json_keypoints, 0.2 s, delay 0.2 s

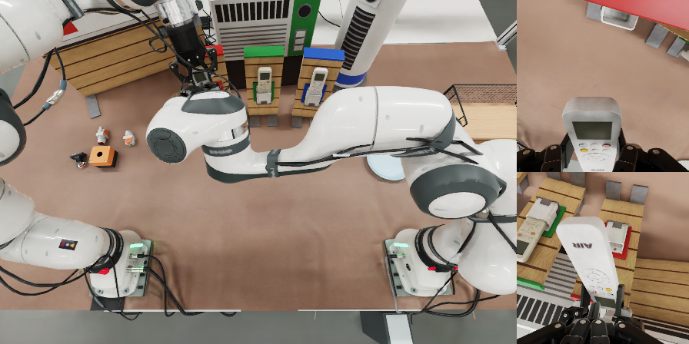R 419 188 376, 83 5 -56, -20 95 -22, 0. L 455 193 336, -38 -21 -90, 43 -90 3, 48. Camera -53 22 929, 36 1 -93, 0 -100 -1
{"right": {"points": [319.3, 182.7, 442.7, 420.8, 178.8, 377.9, 416.7, 197.8, 373.4]}, "left": {"points": [501.1, 218.2, 444.0, 469.8, 162.6, 336.8, 440.9, 223.9, 335.0]}}

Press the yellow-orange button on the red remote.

{"right": {"points": [333.8, 189.6, 428.1, 435.5, 188.0, 363.7, 431.1, 207.1, 359.4]}, "left": {"points": [501.2, 218.3, 444.0, 461.4, 180.8, 336.3, 449.5, 205.9, 335.5]}}
